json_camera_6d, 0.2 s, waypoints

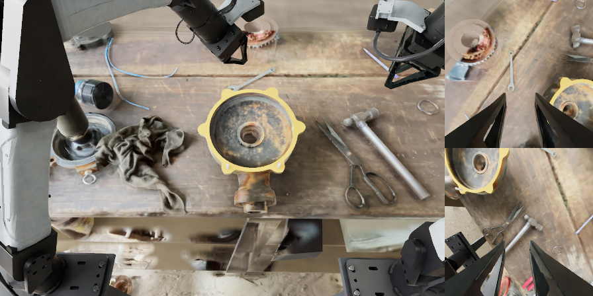R 302 -130 509, -22 46 86, 46 -73 51, 39. L 30 -209 637, 49 22 84, 54 69 -49, 46. Camera 555, -1 -56 -83
{"right": {"position": [0.302, -0.130, 0.509], "rotation": [-0.860, -0.508, 0.049, 0.460, -0.730, 0.505], "gripper": 0.039}, "left": {"position": [0.030, -0.209, 0.637], "rotation": [0.684, -0.694, -0.223, 0.536, 0.686, -0.492], "gripper": 0.046}}

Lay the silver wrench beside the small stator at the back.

{"right": {"position": [0.302, -0.130, 0.509], "rotation": [-0.860, -0.507, 0.049, 0.459, -0.730, 0.506], "gripper": 0.040}, "left": {"position": [0.030, -0.209, 0.637], "rotation": [0.684, -0.694, -0.224, 0.537, 0.687, -0.489], "gripper": 0.046}}
